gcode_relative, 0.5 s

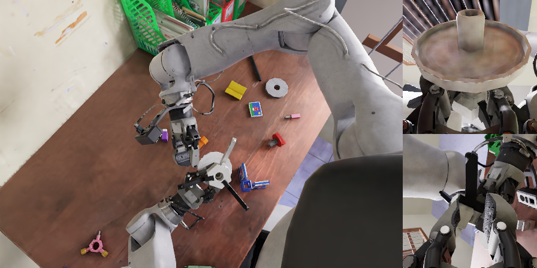R 312 -168 258, -48 77 -41, 62 -3 -78, 30. L 247 -186 188, -51 -83 22, 84 -42 36, 28. Camera 229 -14 903, 12 -34 -93, -94 -34 0

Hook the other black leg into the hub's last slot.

T1 G91 G1 X4.5 Y-7.0 Z3.8 A0.0 B0.0 C0.0 S30.2
T2 G91 G1 X0.0 Y0.0 Z0.0 A0.0 B0.0 C0.0 S0.0
